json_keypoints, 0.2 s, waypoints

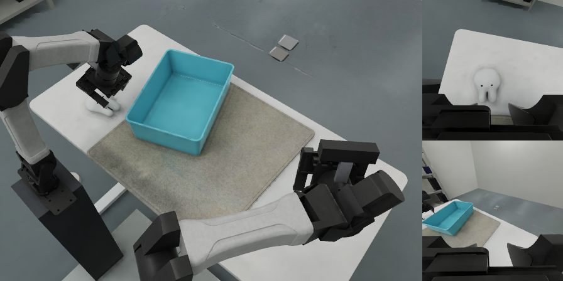R 401 -311 258, 73 61 -32, 64 -77 -1, 73. L 303 316 67, 0 52 -86, 98 18 12, 74. Camera -45 -425 932, 41 40 -82, 69 -72 0
{"right": {"points": [313.7, -383.6, 295.8, 371.4, -274.7, 258.4, 430.9, -346.7, 257.1]}, "left": {"points": [302.3, 254.3, 169.6, 348.7, 324.9, 72.2, 256.9, 307.5, 61.3]}}

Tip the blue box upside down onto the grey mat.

{"right": {"points": [313.8, -383.5, 296.1, 371.4, -274.5, 258.6, 430.8, -346.5, 257.2]}, "left": {"points": [294.3, 240.3, 190.7, 353.2, 305.2, 96.2, 259.6, 310.5, 88.4]}}
